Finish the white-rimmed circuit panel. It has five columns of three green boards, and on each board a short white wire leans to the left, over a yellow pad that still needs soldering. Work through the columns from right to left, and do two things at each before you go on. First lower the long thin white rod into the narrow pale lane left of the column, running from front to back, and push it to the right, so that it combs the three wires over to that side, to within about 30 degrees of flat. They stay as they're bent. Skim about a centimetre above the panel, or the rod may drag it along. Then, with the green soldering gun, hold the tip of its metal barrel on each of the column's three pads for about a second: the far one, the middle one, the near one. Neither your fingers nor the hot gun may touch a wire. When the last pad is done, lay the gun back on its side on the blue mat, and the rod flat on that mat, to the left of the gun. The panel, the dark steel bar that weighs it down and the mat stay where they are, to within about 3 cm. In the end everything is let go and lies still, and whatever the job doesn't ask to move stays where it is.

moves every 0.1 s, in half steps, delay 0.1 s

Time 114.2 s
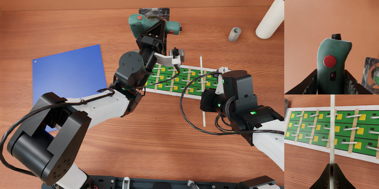C568 R538665314471578556594533502006 L506625353544490589516599503033

R484476499507490510496 L515582475487510511490
R486476499506490508496 L517572475488510509490
R488480501506494506496 L517572475488512509490
R492486500504496504496 L517574473488512509490
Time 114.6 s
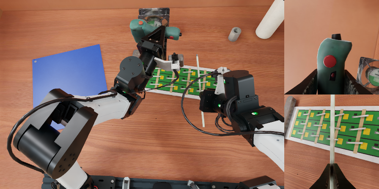C568 R536664313466576556593536507006 L507630352545491589516599502033

R496492500 L515572473488510509490
R498496500 L515572473488510509490
L515572473488510509490
L515568475488510509490
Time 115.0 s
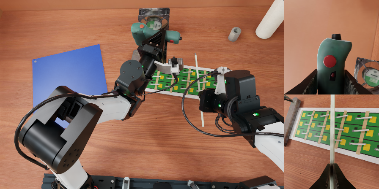C568 R535662313464575556592537509006 L507633351547491588516599502033

L513562477486508509490
L513554477488508509490
L513550477488508509490
L513550477488508509490
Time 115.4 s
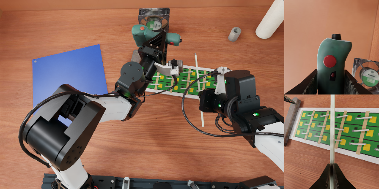C568 R535662313464575556592537509006 L507635351548491587515599501033

L511550477488508509490
L511542481490506507490
L507528490494504504490
L504514496
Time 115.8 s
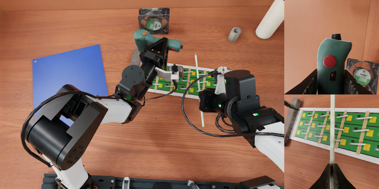C568 R535662313464575556592537509006 L509640348551497586512599497033

L500504500
L498502500
hold
L498506496
L500510492500502500490
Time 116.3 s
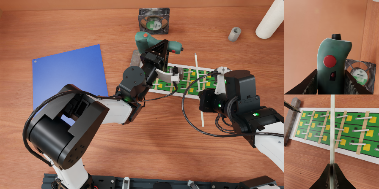C568 R535662313464575556592537509005 L509641348551497586512599496033

L502508494
L502508496
L502508498
L502506498
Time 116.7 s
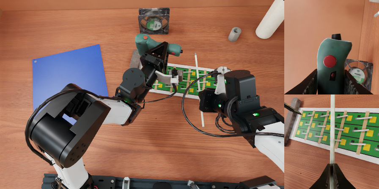C568 R535662313464575556592537509005 L509643347552498586512599495033

L502510500
L502506500
hold
hold
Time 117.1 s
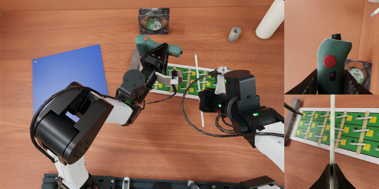C568 R535662313464575556592537509005 L509645347552498586512599496033

hold
hold
hold
hold
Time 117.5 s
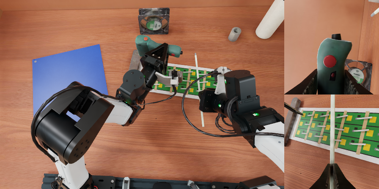C568 R535662313464575556592537509005 L509645347552497585512599496033

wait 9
L502454500506502496490
L502408502512502491490
L495418474508506494490
L486426453508510494490
L486440453508510494490
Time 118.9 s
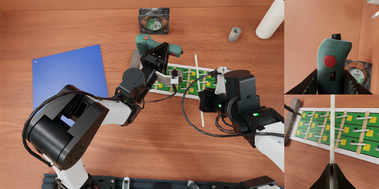C568 R535662313464575556592537509005 L508640344554498584511599495033

L488464457508510494490
L488472459510510493490
L490482468508508496490
L495486482506504496490
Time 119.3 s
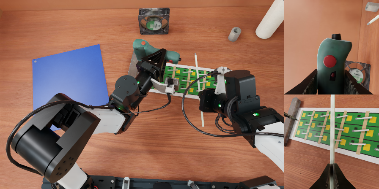C568 R535662313464575556592537509005 L507642338558499581511599494033

L498486492506502496490
L498492496
L498506498500500500490
L498512498
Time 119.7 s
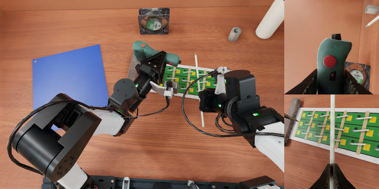C568 R535662313464575556592537509005 L507642337559497581512599496033

L498506498500500500490
L496502498
L496500500
L496498500
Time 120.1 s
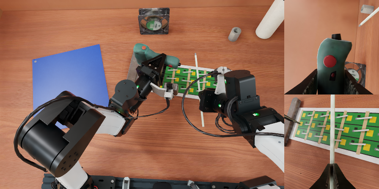C568 R535662313464575556592537509005 L507645337559498581511599494033

L496500500
L496500500
L496500498
L496500498
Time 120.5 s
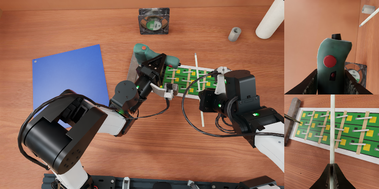C568 R535662313464575556592537509005 L507645337559497581512599495033

L496500500
L496500500
L496500498
L496500498
L496500500
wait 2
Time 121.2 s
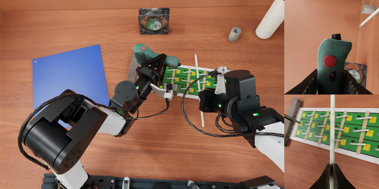C568 R535662313464575556592537509005 L507645337559497581512599495033

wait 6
L500468496502502498490
L498438492506502496490
L490436470506506496490
L486438453508510494490
L490450462508508494490
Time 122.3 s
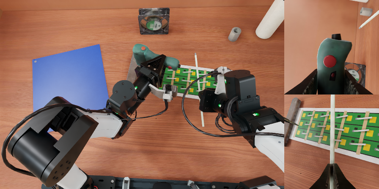C568 R535662313464575556592537509005 L506642334561500579510599493033

L494464468510508493490
L492472468512508493490
L495486476510506495490
L499488490508504496490
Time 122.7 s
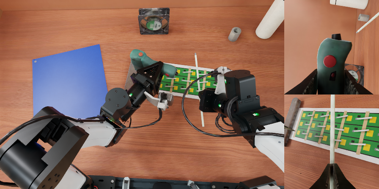C568 R535662313464575556592537509005 L505642328564499576510599493033

L502492502506500498490
L502502504
L502510506500498500490
L500508506
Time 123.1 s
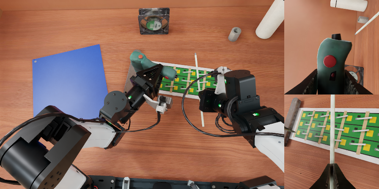C568 R535662313464575556592537509005 L505643326565498576510599493033

L500504506
L500502506
L500502508
L498500508
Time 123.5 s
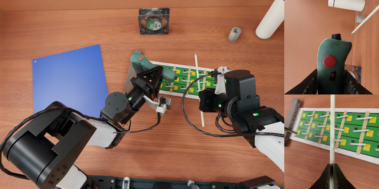C568 R535662313464575556592537509005 L505645326565498576511599493033

L498500508
L498500506
L500500506
L500500506
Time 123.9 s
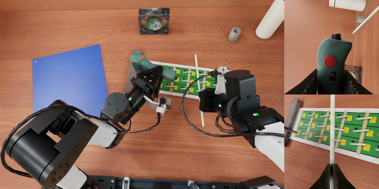C568 R535662313464575556592537509005 L505645327565497576511599494033

L498500506
L498500506
L500500506
L500500504
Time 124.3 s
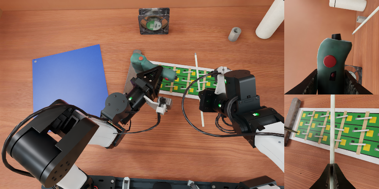C568 R535662313464575556592537509005 L505644327565497576511599494033

L500500504
L500500504
L500500504
L500500504
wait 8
L502468502504500498490
L504438504508500496490
L502408502512500491490
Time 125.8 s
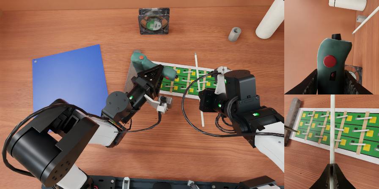C568 R535662313464575556592537509005 L505645328565500576510599492033

L500406500517500489490
L498380500521500487490
L494372498517498489490
L492372494517498489490
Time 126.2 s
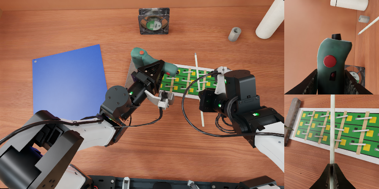C568 R535662313464575556592537509005 L505639328565501576509599491033

L468378504505494488490
L443404515488490493490
L421420522478486493490
L419416524482486491490
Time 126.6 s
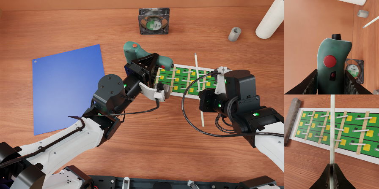C568 R535662313464575556592537509005 L499632330560513579506598480033

R490500503502490498496 L427422522482490491490
R480500505504482496496 L431434520480492491490
R466502510506468492496 L447448519484496491490
R452508508505456490496 L463456516488498491490
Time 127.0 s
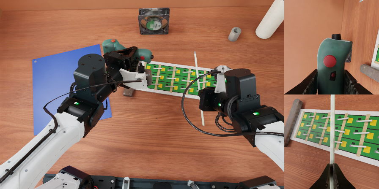C568 R535661315463574556592536513005 L483632335548535580508590456033

R440510507505448488496 L473466515490500493490
R436508505507444488496 L475480517488500495490
R438506505507442488496 L459488524480496497490
R440510501505442488496 L445494529474494499490
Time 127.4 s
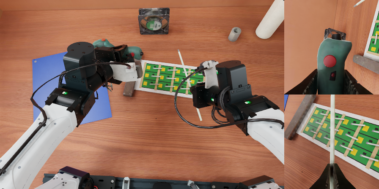C568 R527661317456574550589530533005 L477634337545546576509583445033

R456512496504456492496 L461476524488496497490
R454512494504456492496 L461474526490498497490
R452514494504454492496 L457486524482498499490
R458512496502460494496 L463484526488498499490
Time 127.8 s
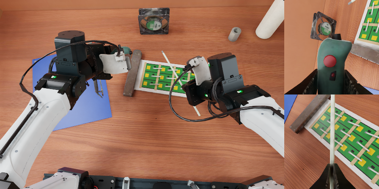C568 R521661319450575543582525552005 L468639339539561569512571430033

R458514494502460494496 L459490528488498501490
R454514494504456492496 L455496526484500501490
R456514494502460494496 L459492528490500501490
R456514494504458494496 L457500530488498501490
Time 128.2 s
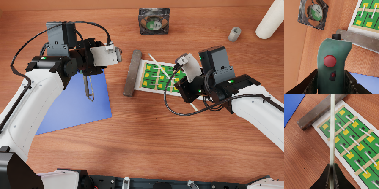C568 R515661320446577535572520566005 L459644342534573559516558420033

R454514496504456492496 L455506528482498501490
R458514494502460494496 L459502528486498501490
R458516494504460494496 L453508530486498501490
R456516494504458494496 L449512529484496503490
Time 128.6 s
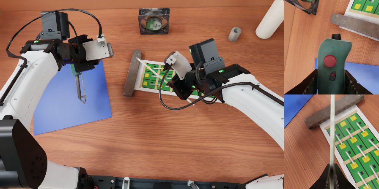C568 R510660321444578528560515578005 L451650345529583548519544412033

R458516494502460494496 L453510530488496503490
R456516494502456494496 L446512531482494503490
R452516496504452492496 L438508531474494505490
R458516496504460496496 L448498531486496505490
